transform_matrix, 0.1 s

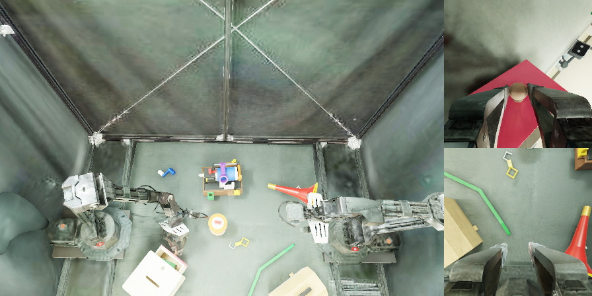R -1 -255 238, 0 29 -96, 100 1 0, 26. L -67 175 56, -73 -18 -66, -43 -63 65, 21. Camera -229 12 1245, 45 0 -89, 2 -100 1
right matrix: -0.008 1.000 -0.001 -0.001 0.958 0.008 0.287 -0.255 0.287 0.001 -0.958 0.238; gripper: 0.026
left matrix: 0.527 -0.427 -0.735 -0.067 -0.755 -0.632 -0.175 0.175 -0.389 0.647 -0.655 0.056; gripper: 0.021

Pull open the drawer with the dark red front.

right matrix: -0.007 1.000 -0.001 -0.001 0.958 0.007 0.288 -0.256 0.288 0.001 -0.958 0.238
left matrix: 0.545 -0.422 -0.724 -0.045 -0.747 -0.636 -0.192 0.159 -0.380 0.646 -0.662 0.057; gripper: 0.015
